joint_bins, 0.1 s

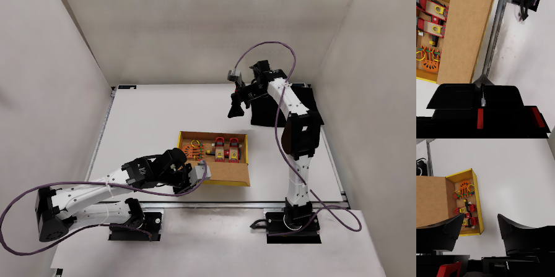R joints 13 124 118 -60 -53 -45, 436 -81 191, 6 83 -56, 95 -23 -23, 82. L joints -60 54 43 -40 12 12, 93 78 148, 14 -64 -75, -98 -22 1, 0. Camera -209 2 946, 54 2 -84, 1 -100 -2

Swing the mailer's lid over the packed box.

128 128 128 128 128 128 245 128 128 128 128 128 128 0
